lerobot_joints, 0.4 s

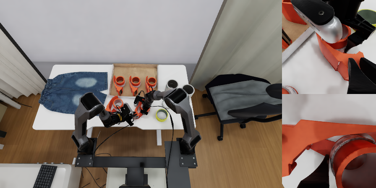R joints 39 122 -61 8 25 -39, 278 -61 28, 5 14 -99, 95 -32 0, 86. L joints -49 116 -20 8 -57 3, 207 16 87, 42 -71 -57, -86 -51 0, 12. Camera -163 -19 1061, 48 -1 -88, 0 -100 1
{"right_j1.pos": 38.7, "right_j2.pos": 121.7, "right_j3.pos": -61.2, "right_j4.pos": 8.0, "right_j5.pos": 25.3, "right_j6.pos": -39.4, "right_grip.pos": 86, "left_j1.pos": -48.9, "left_j2.pos": 115.5, "left_j3.pos": -19.7, "left_j4.pos": 8.4, "left_j5.pos": -57.1, "left_j6.pos": 3.4, "left_grip.pos": 12}

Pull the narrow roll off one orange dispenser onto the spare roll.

{"right_j1.pos": 38.8, "right_j2.pos": 115.4, "right_j3.pos": -62.3, "right_j4.pos": 6.3, "right_j5.pos": 32.6, "right_j6.pos": -37.3, "right_grip.pos": 62, "left_j1.pos": -49.0, "left_j2.pos": 114.2, "left_j3.pos": -20.5, "left_j4.pos": 8.6, "left_j5.pos": -53.1, "left_j6.pos": 2.9, "left_grip.pos": 12}
